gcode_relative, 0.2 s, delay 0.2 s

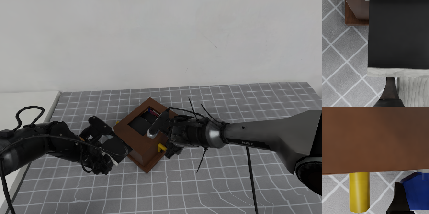R 334 -6 54, 42 0 -91, 71 -62 33, 40. L 245 224 97, 20 -20 -96, -66 -75 1, 45. Camera 11 38 597, 66 2 -75, 0 -100 -3

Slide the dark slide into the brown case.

T1 G91 G1 X0.0 Y0.0 Z0.0 A0.0 B0.0 C0.0 S0.0
T2 G91 G1 X4.3 Y-3.7 Z-0.2 A0.0 B0.0 C0.0 S45.3
